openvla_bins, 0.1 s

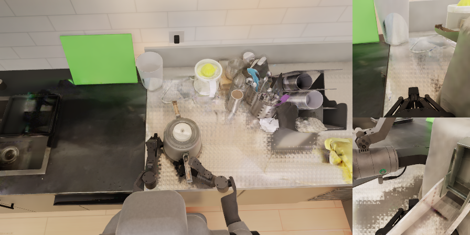R -9 229 1215, -84 -30 45, 49 -77 41, 0. L -107 91 1283, 7 -80 60, 100 5 -5, 0. Camera 1222, -1 -47 -88

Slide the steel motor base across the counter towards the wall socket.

128 128 128 128 128 128 0 128 129 128 127 129 128 0
